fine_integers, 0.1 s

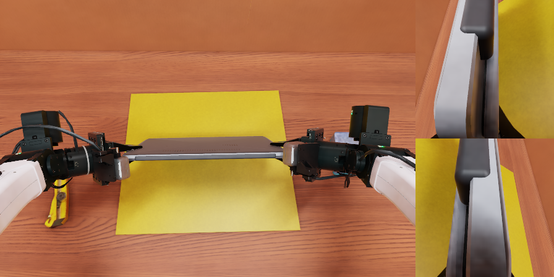R 350 -140 140, 33 83 -44, 81 -1 59, 17. L 343 164 138, 38 -81 -44, -81 -6 -59, 17. Camera 52 1 753, 47 1 -88, 1 -100 -1
35036,-13954,14010,-14367,-20194,-14961,1718,34282,16365,13825,15084,-19893,15238,1699

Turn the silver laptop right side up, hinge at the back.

35845,-12618,18775,-13856,-17642,-14622,1270,35624,15152,18874,14551,-17453,15065,1200
